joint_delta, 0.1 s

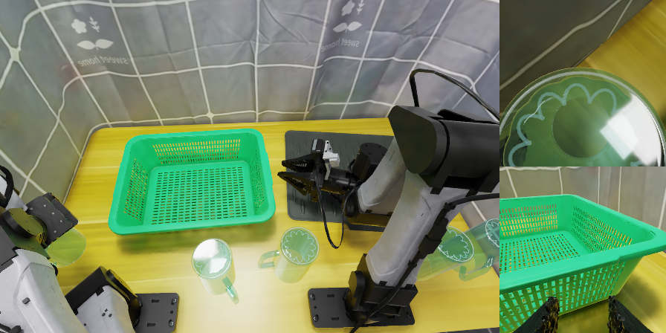R joints -8 111 17 79 -78 -14, 284 -102 92, 33 94 -7, 94 -33 -1, 34. L joints 47 29 39 -61 -2 -2, 114 358 159, 40 47 -79, 75 -66 -1, 71. Camera -67 3 592, 59 -3 -81, -3 -100 2

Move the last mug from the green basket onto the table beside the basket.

R500493498503502509499 L507479440542516516494
